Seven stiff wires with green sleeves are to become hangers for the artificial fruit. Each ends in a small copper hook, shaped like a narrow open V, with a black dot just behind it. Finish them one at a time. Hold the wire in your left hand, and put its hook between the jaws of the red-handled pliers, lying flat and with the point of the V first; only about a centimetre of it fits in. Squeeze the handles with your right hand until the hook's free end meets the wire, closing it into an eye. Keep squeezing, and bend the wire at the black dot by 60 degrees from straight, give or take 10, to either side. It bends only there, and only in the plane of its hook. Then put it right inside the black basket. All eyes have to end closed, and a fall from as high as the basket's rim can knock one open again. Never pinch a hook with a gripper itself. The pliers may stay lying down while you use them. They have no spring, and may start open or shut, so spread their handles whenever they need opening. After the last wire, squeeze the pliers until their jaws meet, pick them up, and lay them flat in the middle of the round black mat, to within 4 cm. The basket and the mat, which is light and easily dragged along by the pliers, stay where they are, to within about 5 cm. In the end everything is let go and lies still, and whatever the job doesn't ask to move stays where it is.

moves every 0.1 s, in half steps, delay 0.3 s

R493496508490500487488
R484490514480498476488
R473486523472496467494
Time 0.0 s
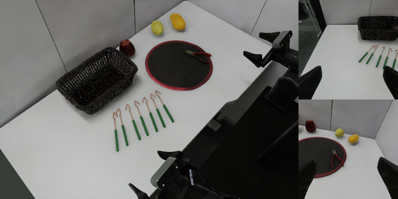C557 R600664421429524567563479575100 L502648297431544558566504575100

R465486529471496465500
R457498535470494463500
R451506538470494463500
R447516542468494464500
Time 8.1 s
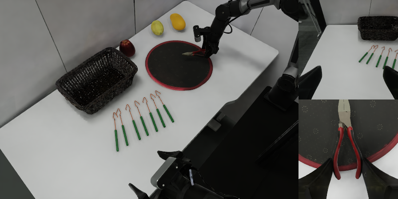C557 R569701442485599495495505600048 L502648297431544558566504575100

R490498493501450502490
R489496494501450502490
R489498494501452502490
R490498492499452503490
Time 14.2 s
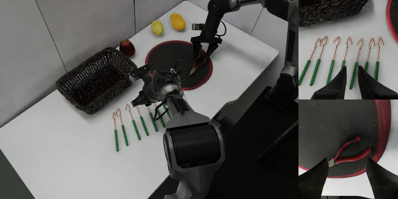C557 R561700436481593467595526518061 L503681370478590538586499551017

R503490505490558483500 L534534531497506499500
R503492505491552484500 L532532527497506499500
R503492505491548486500 L530528526499506498500
R503490505491548486500 L531530525499508498500
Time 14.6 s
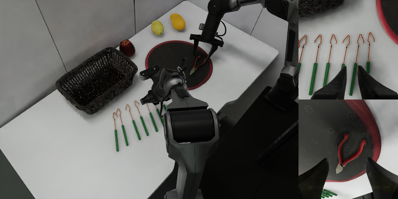C557 R560700436480593469596512473061 L511690375482592535589500545017

R503490505495536489500 L524522520
R502490504497522495500 L521518517500504500500
R500492504499510498500 L519516518
R503492505 L518514516500502500500
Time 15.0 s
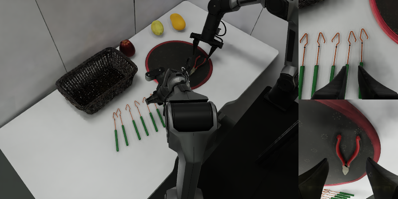C557 R560700436480593470587503450061 L516696378484593533591501542017

R503490505 L516512515
R503490505 L515510513500504500500
R502492504 L513510514
R502494504 L516510515
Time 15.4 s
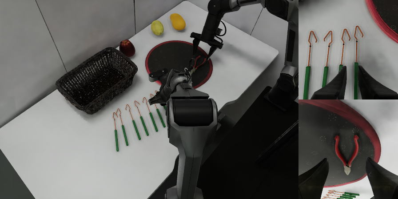C557 R560700437480593470584501445061 L518699379485594532591501541017

R502496504 L513508514
R502498504 L508504512
L505500511
L502498510
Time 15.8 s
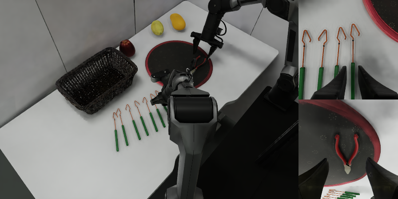C557 R560700437480593471583501445061 L520701379485594531592501540017

L502498510
L502498510
L503498507
L502498504
hold
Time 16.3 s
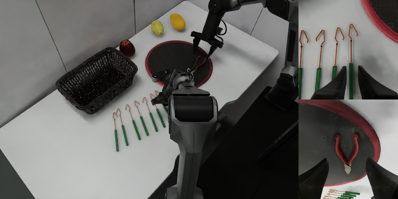C557 R560699437479593471583501444061 L521702380485594531592501540017

hold
hold
R500500500500500500460 L498510496
R500500500500500500460 L496520491
R501512502501500502460 L496528491
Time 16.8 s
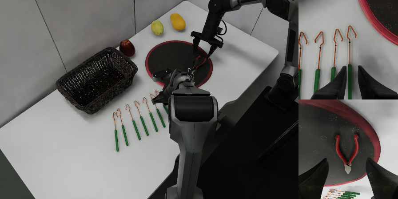C557 R560699437479593471583501444061 L521701381485594532592501539017

R503524503501502502479 L497532488
R503522503503502501493 L495524489
R502528499 L495520489
R501532497 L495520489
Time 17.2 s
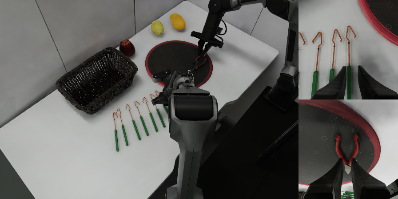C557 R560700437479593471583501444010 L521703381486593533592500539017

R500530496 L495518489
R502530495 L495518489
R501530493 L495516489
R501528493 L495516489
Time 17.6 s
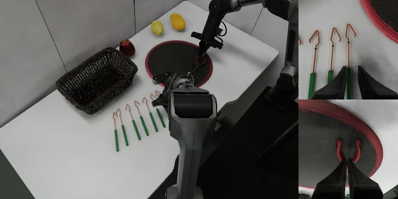C557 R560701438478594473582503443004 L521706381486593534592500539017

R501528493 L495514489
R501528493 L495512489
R502526495 L495510489
R502522495 L494510487
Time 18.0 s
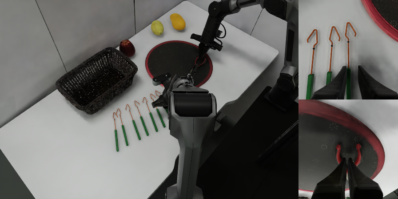C557 R560704438478594473582503443004 L521707381486593534592500539017

R501518493 L494510487
R503516492 L494510487
R504516494 L497510488
R502512495 L497510488
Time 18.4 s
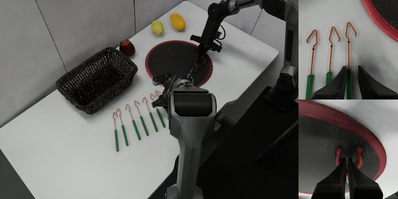C557 R560706438478594473582503443004 L521708381486593534592500539017

R501506497 L497508488
L498508490
L499508489
L499504494
